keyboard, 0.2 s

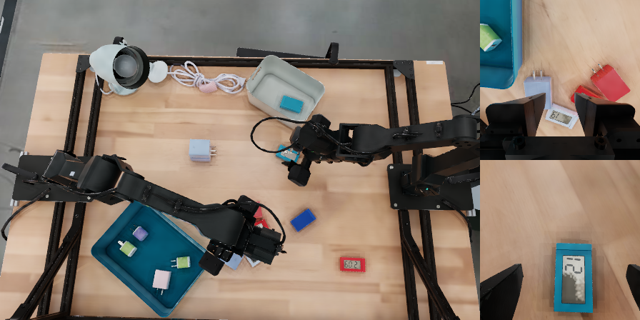R 133 940 300, -53 81 24, 40 0 92, 73. L -29 918 74, 1 100 0, 53 0 85, 38. Camera 999, 0 96 28, 100 1 0

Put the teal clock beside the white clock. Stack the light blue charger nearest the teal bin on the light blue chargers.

R> d4 f1 L> d3 f2 w1
